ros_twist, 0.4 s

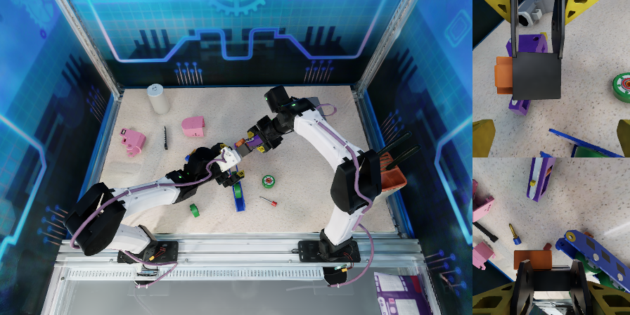R 337 -64 178, 12 51 -85, -68 -59 -44, 40. L 283 12 140, 59 -65 -47, -81 -52 -28, 89. Camera -164 -8 951, 49 1 -87, 0 -100 -2

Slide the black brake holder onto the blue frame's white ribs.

right_twist: {linear: {x: 0.005, y: -0.008, z: -0.006}, angular: {x: -0.01, y: 0.14, z: -0.06}}
right_gripper: {position: 0.027}
left_twist: {linear: {x: 0.000, y: -0.001, z: 0.001}, angular: {x: 0.02, y: 0.00, z: 0.01}}
left_gripper: {position: 0.089}
